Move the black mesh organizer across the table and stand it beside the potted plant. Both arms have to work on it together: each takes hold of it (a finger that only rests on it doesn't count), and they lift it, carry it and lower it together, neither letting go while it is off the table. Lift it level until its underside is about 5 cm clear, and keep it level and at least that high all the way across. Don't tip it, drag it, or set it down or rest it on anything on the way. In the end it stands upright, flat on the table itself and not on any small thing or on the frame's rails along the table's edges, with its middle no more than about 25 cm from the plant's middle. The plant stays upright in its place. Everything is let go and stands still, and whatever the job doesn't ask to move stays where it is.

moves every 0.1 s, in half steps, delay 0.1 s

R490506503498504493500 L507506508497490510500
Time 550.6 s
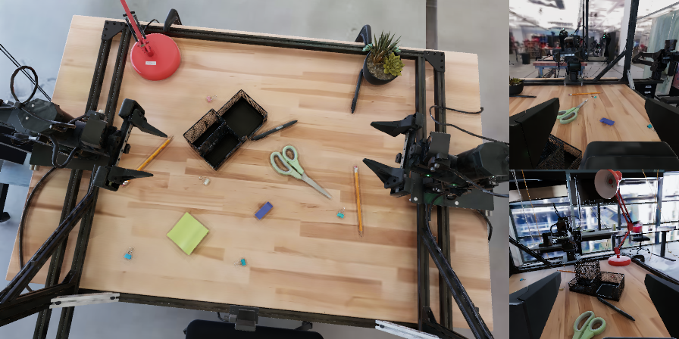C578 R561641297406497533533514593080 L455644291597503476476498403080

R482512504496508489500 L514512515494480521500
R477512508496510489500 L517512520493476522500
R477514510494510488500 L517514520493478522500
R485508506496506492500 L510510510495486516500
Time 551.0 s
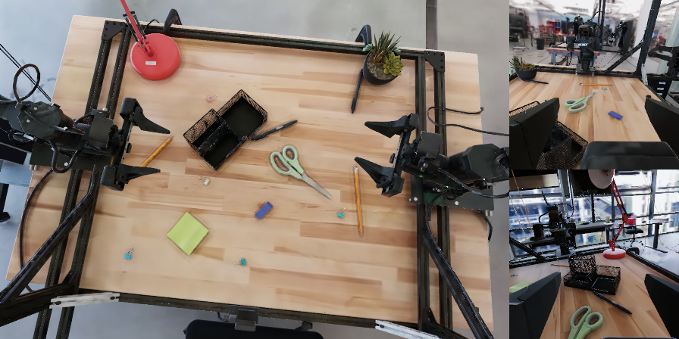C578 R557644299408505538539514591080 L458645294598514487489492401080

R485510506498508493500 L509506512496486515500
R478512509496508492500 L510510513497484518500
R480510510496508492500 L510508513496484515500
R481512508496506492500 L509508512495486514500
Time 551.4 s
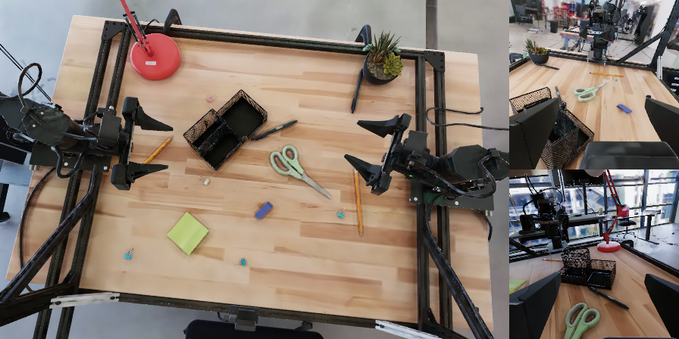C578 R554646301411511543545514588080 L459647296597525497500488401080

R478512509496506492500 L510510513495486516500
R476512512496506492500 L512510511497484518500
R476512512496506492500 L512508511496484515500
R477514510498506493500 L510510513496486515500
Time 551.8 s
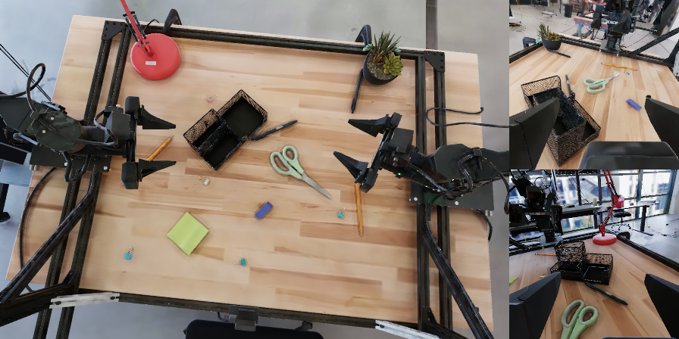C578 R549649303414519547549513586080 L461649298593536506512486402080

R477514510498506493500 L509508512496486515500
R481510508498504493500 L507506508497490510500
R483508510496504495500 L507508508497490510500
R480512510498504493500 L508510509498488513500
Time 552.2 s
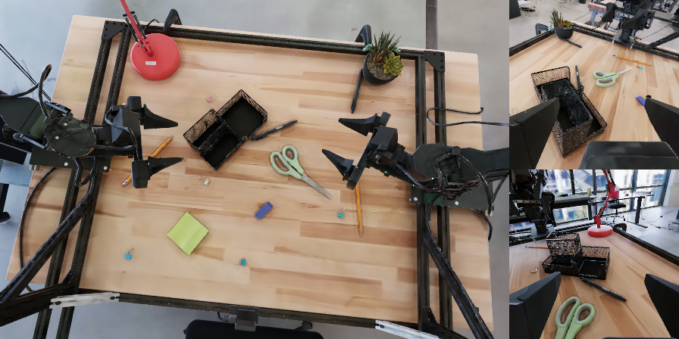C578 R545653305417525549553511584080 L463651300589545513521485403080

R477514510498506493500 L508506509495488514500
R477512510498504493500 L507506510496488512500
R477512510496504495500 L507506508497490510500
R479512512496504495500 L508506506497490510500
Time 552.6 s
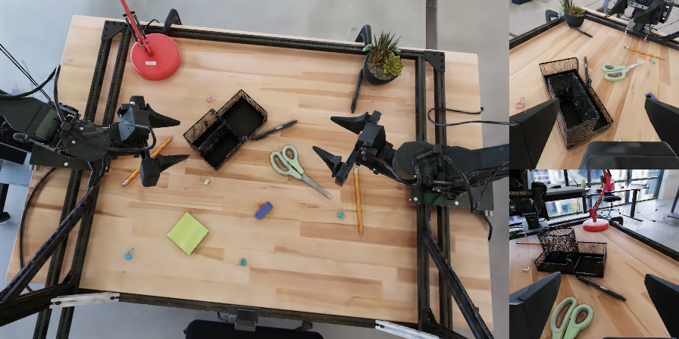C578 R541656307420530552557510581080 L465653302583553519530486406080

R477512510498504493500 L508508509498488513500
R479510512499504494500 L506508509498490513500
R479512512499504494500 L506508509497490510500
R478514513496504495500 L507508508497490510500
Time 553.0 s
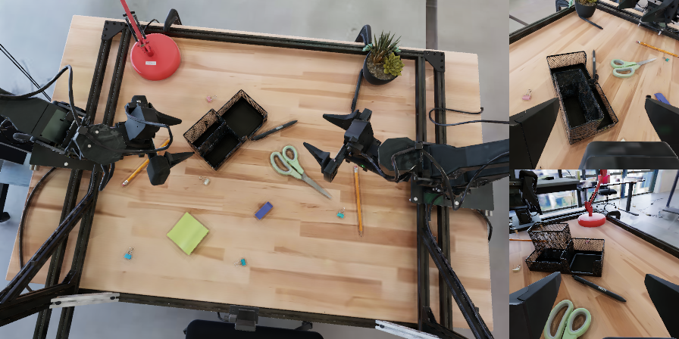C578 R537659310423535554560509579080 L466654304576560524539487409080

R476514512496504495500 L507506508496490512500
R479512512498504496500 L507506508497490510500
R479512512499504494500 L507508508497490510500
R478510513496504495500 L505508506497490510500
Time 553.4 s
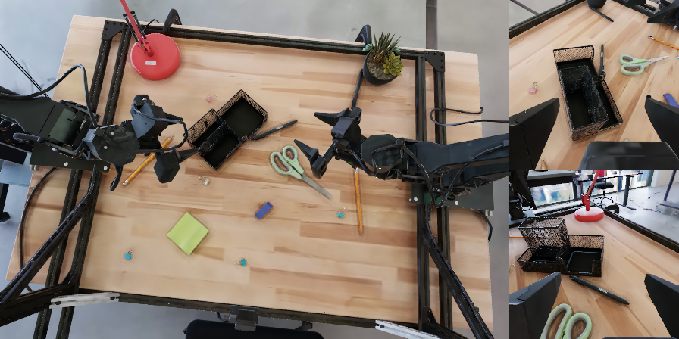C578 R532662312426538556563508577080 L467655305570566527546488412080

R476510512496504495500 L506506509497490510500
R479512512498504496500 L505506506497492510500
R479512512499504494500 L505506506500492510500
R478512513498504496500 L505506506498492509500
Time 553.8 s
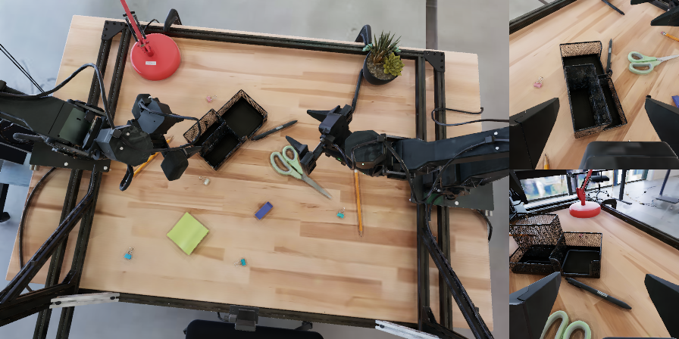C578 R528664315430542557566507575080 L468656306563571530552490415080

R478512513498504496500 L505508506497490510500
R479512512498502496500 L505506506497490510500
R479510512498502496500 L506504505498492509500
R479512512498502493500 L507506508498492509500
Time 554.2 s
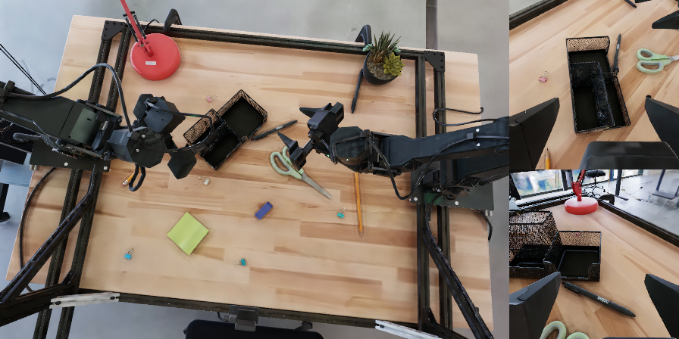C578 R524667318433545559568506573080 L469657308557575533558492419080

R478512513498504493500 L505506506496492509500
R479514512498504496500 L505506506496492509500
R486506505 L503504502499496504500
R488504506498502499500 L503504502499496504500
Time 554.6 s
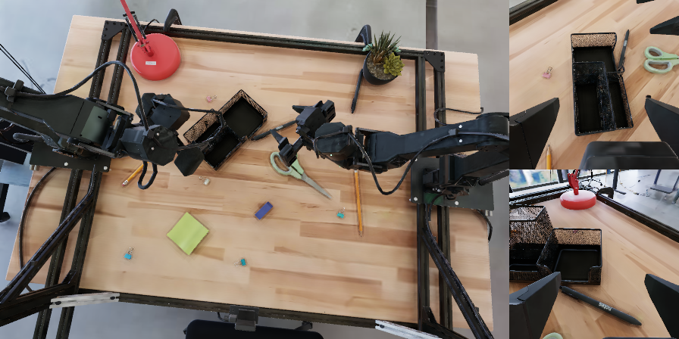C578 R520670321436549560570504571080 L470658309550579535563494422080

R487506508 L502504504498496506500
R486508509500502497500 L504504505498494506500
R487508508 L503504502499494504500
R487506508500502497500 L503504502499496504500
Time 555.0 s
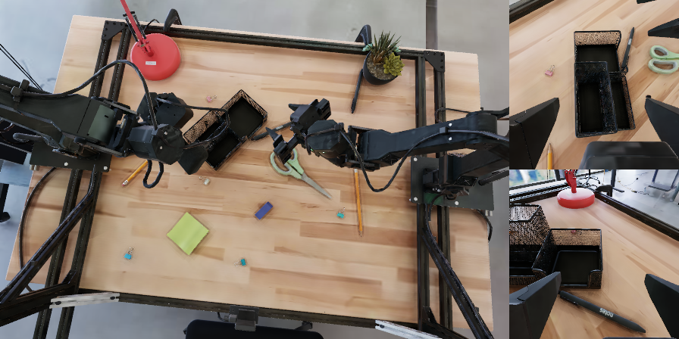C578 R518671322438550560571504570080 L471659310547581535565495424080

R490506507 L503504502501496506500
R491502506 L503502502
R492504504498500499500 L500502503499498504500
R492504504 L502502501
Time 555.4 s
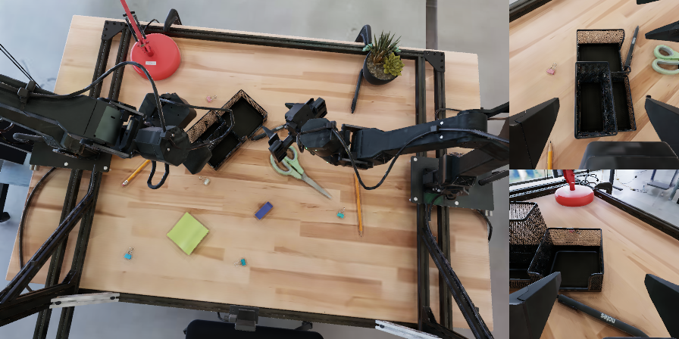C578 R516672324439551561572503570080 L471659310544582537567497426080

R492504504500502497500 L503502502498498503500
R490504503 L502502501498496503500
R493502502 L502502501
R492502504 L502502501500498503500
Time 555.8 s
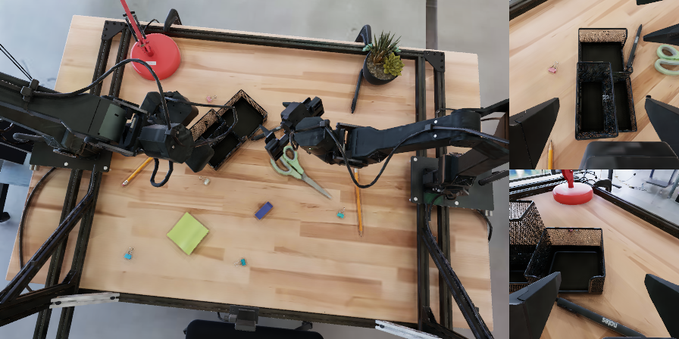C578 R514674325440552561573502569080 L471659310541584536569498428080

R492502504498500499500 L503504502
R492504501 L502504501499498504500
R492502501498502499500 L502502501
R492504501 L500502503499496504500
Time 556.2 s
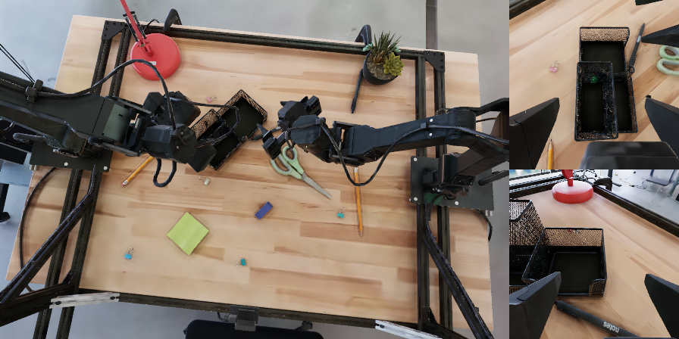C578 R513674326441553561573502568080 L472660311539584537570499428080

R492502504 L503502502
R494504505
R495500504
hold
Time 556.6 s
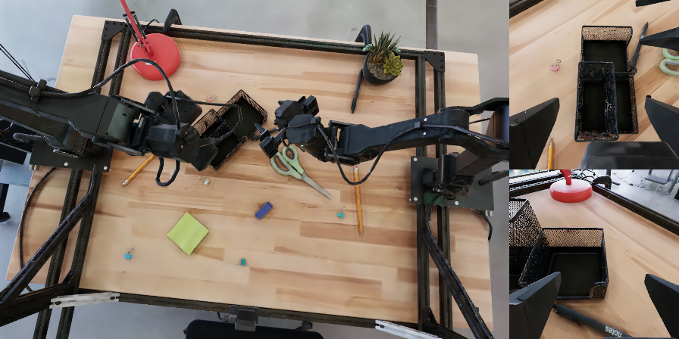C578 R512675326442554561574502568080 L472660311537585537571500430080

hold
hold
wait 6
R497508500500500497476 L501506506
R494516501500498497476 L502510511
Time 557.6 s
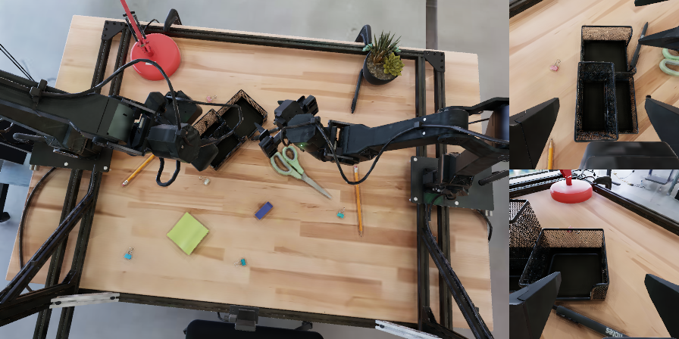C578 R512675326442554561574502568076 L472660311537585537571500430080

R493518502500498500485 L503516512
R495516504 L503520510
R498508503 L501516506
R500510503 L502514504
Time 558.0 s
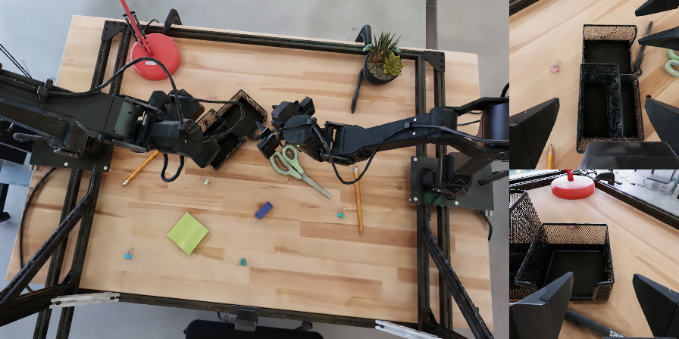C578 R510678327441554561573502569056 L473663313537585537571500430080

R498512503 L502516504
R498512503 L502516504
R498510503 L502514504
R498510503 L503514502
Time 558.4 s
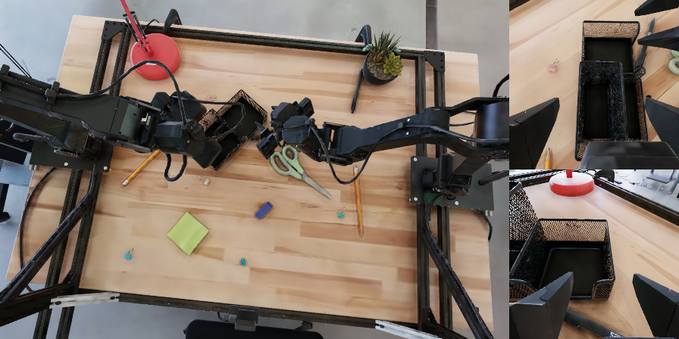C578 R510681327442554561573502568056 L473666314537585537571500430080

R496508505 L502514501
R496508502 L500512503
R496504502 L500510503
R498506503 L499510502
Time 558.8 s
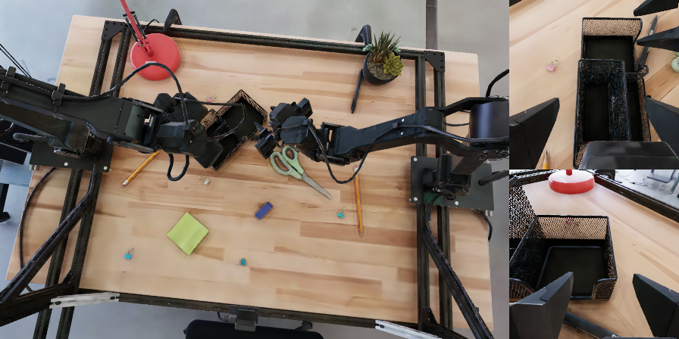C578 R509683328442554561573502568056 L473668314537585537571500430080

R499508504 L500510503
R498506503 L502510501
R497506500 L502512501
R499504502 L500508500
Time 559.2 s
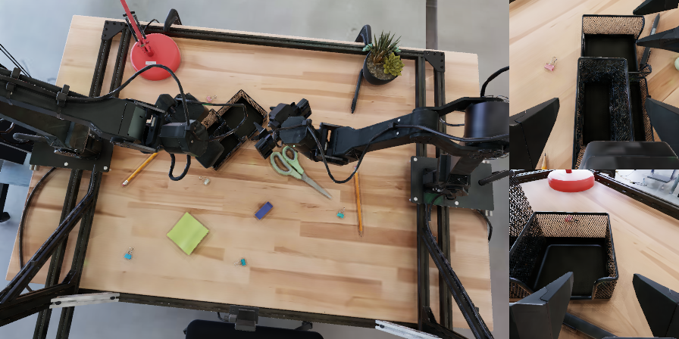C578 R509684328442554561573502568056 L474670315537585537571500430080

R499504504 L502506501
R498504503 L500508503
R497506500 L502508501
R497506500 L499510502
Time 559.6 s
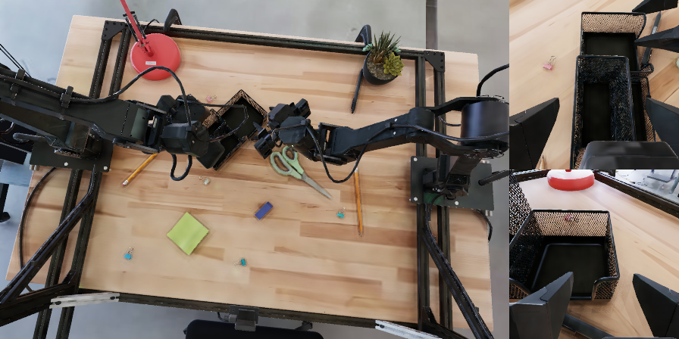C578 R509685328442554561573502568056 L474672315537585537571500430080

R499506502 L500510503
R499506502 L502508501
L502502501
hold
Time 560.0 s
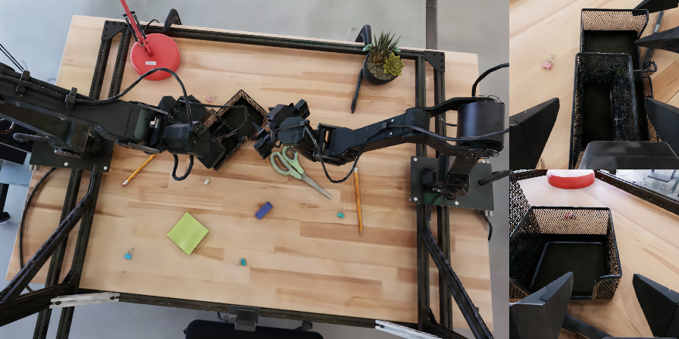C578 R509686329442554561573502568056 L474673315537585537571500430080

hold
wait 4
R500498500500500500460 L500502500500500500460
R502498501500500500460 L498502499500500500460
R500500500500500500460 L498500499500500500460
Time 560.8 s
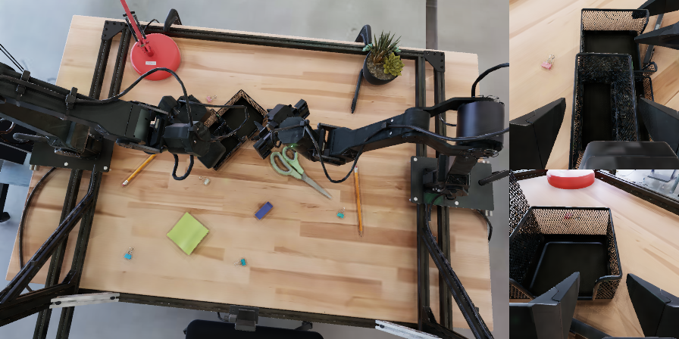C578 R508686329442554561573502568034 L474673315537585537571500430058

R500500500500500500475 L500498500500500500460
R500500500500500500482 L500500500500500500460
R500500500500500500482 L502498501500500500460
R500500500500500500482
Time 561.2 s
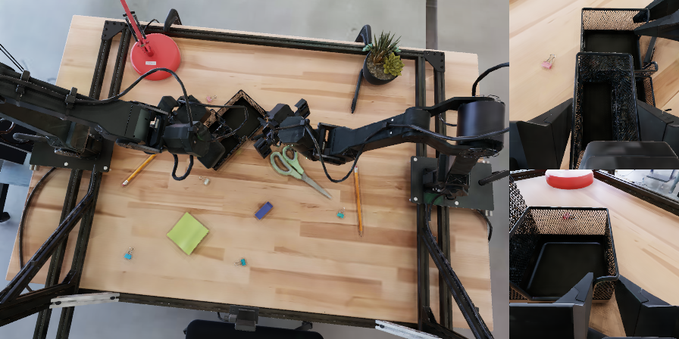C578 R509686329442554561573502568019 L474673315537585537571500430049

hold
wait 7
R500486500 L500488500
R500476500 L500478500
R500470500 L500470500
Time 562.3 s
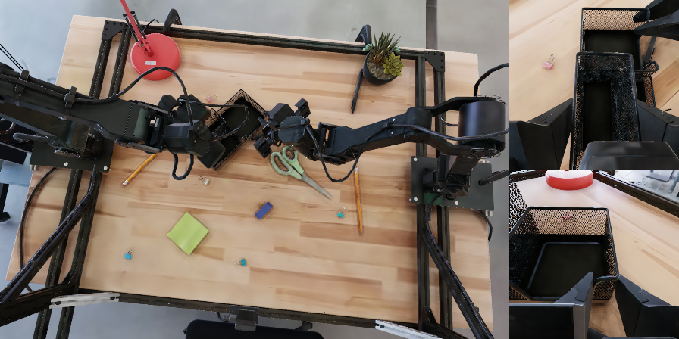C578 R509685329442554561573502568019 L474672315537585537571500430049

R500474500 L500474500
R500474500 L501474498
R499472502 L498474499
R497468500 L500468497
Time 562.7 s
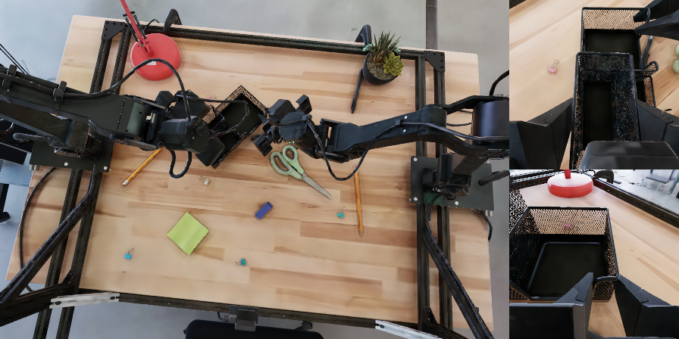C578 R509680329442554561573502568019 L474667315536585537571500430049

R500472500 L500476500
R500474500 L500474500
R499472502 L501472498
R500468500 L501468498
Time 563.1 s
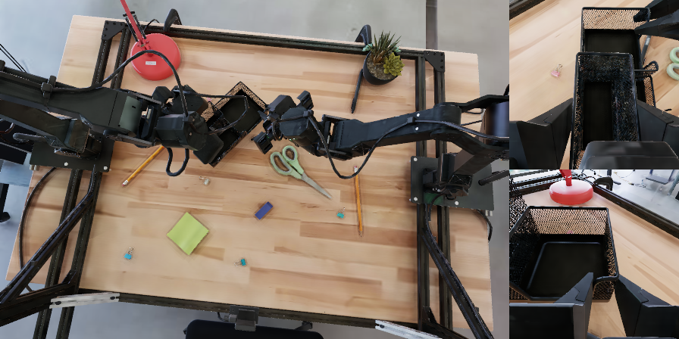C578 R509674329442554561573501568019 L474662315536586537571500430049

R500472500 L502474501
R500486500 L501486498
R497494500 L500496500
R500498500
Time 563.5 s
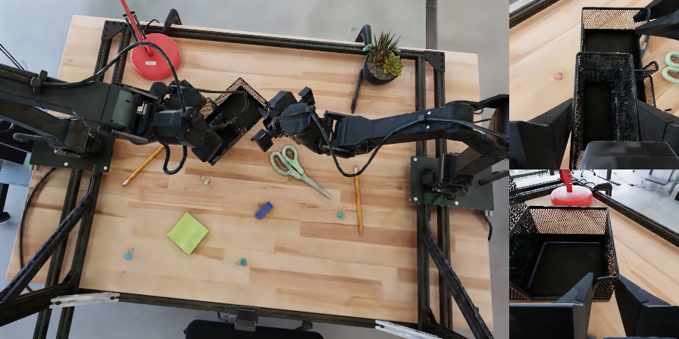C578 R509671329442554561573501568019 L474658315536586537571501430049

hold
R510498503500504500490 L510500507500504500490
R520500507500508500490 L519498514500508500490
R524500508499510502490 L523498520500510500490
R520500507499508502490 L519498514501508498490
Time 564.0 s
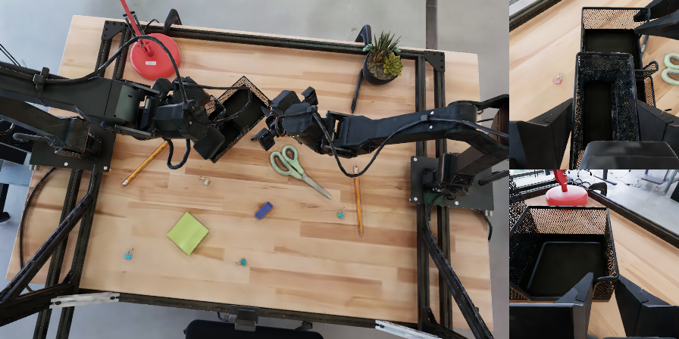C578 R511670330445554563576501565019 L476657317537586536569501427049

R520498507500508500490 L519500514500508497490
R521498506500508500490 L521500516500510500490
R527502508500510500490 L524498521500510500490
R519500504499508502490 L519498514500508500490
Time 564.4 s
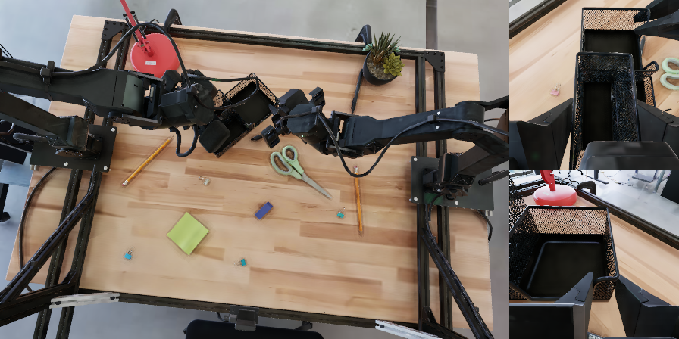C578 R516670331448554566579501561019 L480658321539585534564501423049

R518498506500508500490 L518500516500508500490
R521498508500508500490 L522498517498510499490
R524500508500510500490 L523498520501510498490
R518500506500508500490 L519498514501508498490
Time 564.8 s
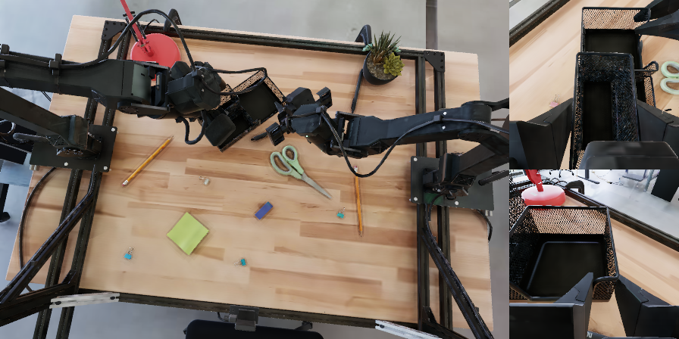C578 R520670333453554570583501556019 L484657324541585531559501420049

R518498506499508502490 L520498513500508500490
R521500508499510502490 L523496520498508499490
R523502510500510500490 L524498518500510497490
R518500506500508500490 L519498514501508498490
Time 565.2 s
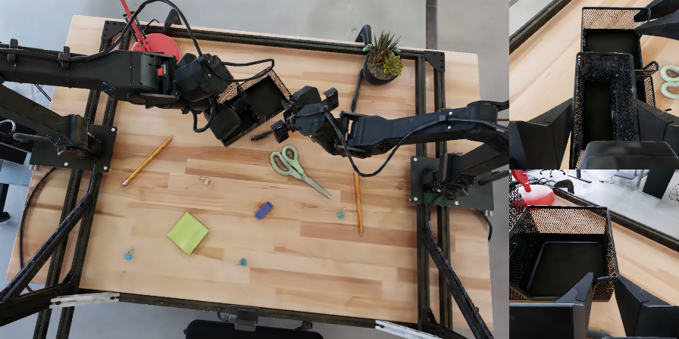C578 R524671334457554572586501551019 L488658328543586529555501416049

R516498505500506500490 L520498513500508500490
R520498507499508502490 L522496517498510499490
R521500508499510502490 L524496518500510497490
R518498506500508500490 L519498514501508498490
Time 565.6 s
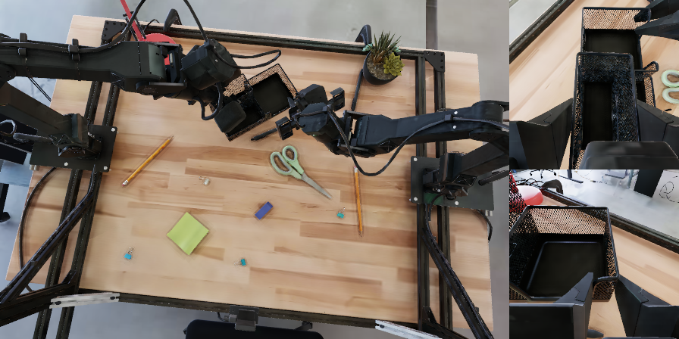C578 R529670336461554575589501545019 L491657332545585527550501413049

R518498506500508500490 L520498513500508500490
R520500507499508502490 L522498517500510500490
R521498508500510503490 L526496519498510499490
R516500505500508500490 L519498514498508499490
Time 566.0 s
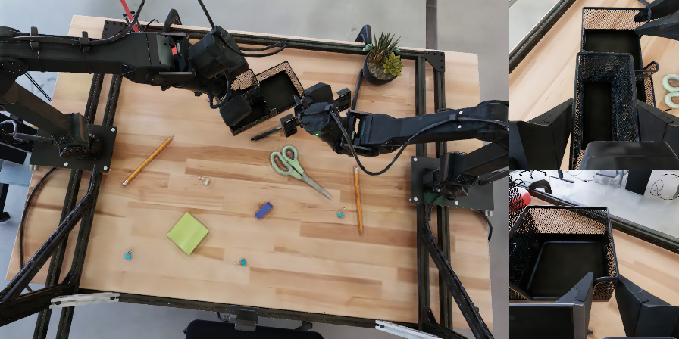C578 R533670337466554577592501540019 L496657335546585524545501411049

R515500506500508500490 L520498513501508498490
R517498508499508502490 L522498517501510498490
R521498508500508500490 L526496519501510498490
R515498506500508500490 L521494516500508497490
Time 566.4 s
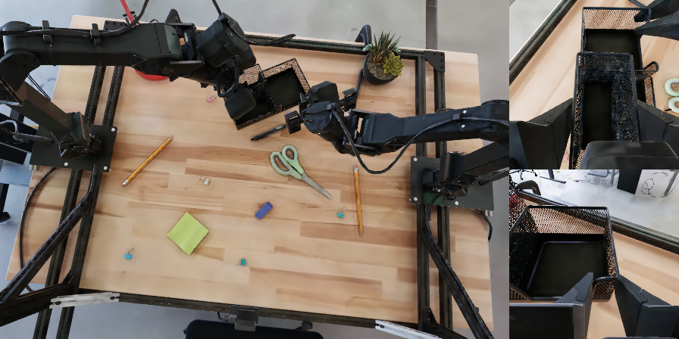C578 R537670339471554579594501534019 L499658339547585522539501408049

R516500505500508500490 L522498511498508499490
R517500508500508500490 L522498514498510499490
R520498507499508502490 L524496515500510500490
R514498505499506502490 L520496513501508498490
